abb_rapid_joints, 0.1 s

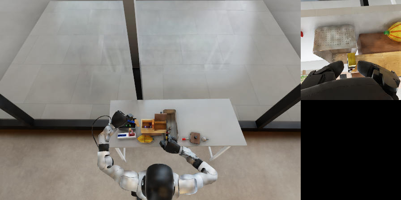R joints -23 -56 56 -12 -94 10 -36, 293 -62 101, 80 13 -59, -8 99 10, 23, tips -20 84 123, -18 114 115, -53 60 56. L joints -34 60 -9 22 17 -42 -5, 358 188 232, 43 -42 -80, 46 -66 59, 12, tips 1 73 125, 0 92 128, 42 40 58. Camera -97 22 1204, 53 4 -85, 5 -100 -1
T_ROB_R: MoveAbsJ [-22.6,-55.5,55.8,-12.4,-94.4,10.4,-36.3], vmax, fine, tool0;
T_ROB_R: g_MoveTo 23.2;
T_ROB_R: Set_thumb [-19.7,83.5,123.1];
T_ROB_R: Set_index [-18.0,114.3,115.2];
T_ROB_R: Set_middle [-53.3,59.9,56.4];
T_ROB_L: MoveAbsJ [-34.3,60.5,-9.2,22.1,17.0,-42.1,-5.5], vmax, fine, tool0;
T_ROB_L: g_MoveTo 12.5;
T_ROB_L: Set_thumb [1.0,72.6,125.4];
T_ROB_L: Set_index [0.0,91.5,128.4];
T_ROB_L: Set_middle [42.3,40.3,58.5];

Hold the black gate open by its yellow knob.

T_ROB_R: MoveAbsJ [-20.9,-59.9,52.9,-21.1,-87.7,10.4,-30.2], vmax, fine, tool0;
T_ROB_R: g_MoveTo 31.0;
T_ROB_R: Set_thumb [-19.6,84.2,122.9];
T_ROB_R: Set_index [-17.9,113.9,115.1];
T_ROB_L: g_MoveTo 0.0;
T_ROB_L: Set_thumb [1.0,72.8,125.3];
T_ROB_L: Set_index [0.1,91.8,128.5];
T_ROB_L: Set_middle [42.3,40.3,58.4];
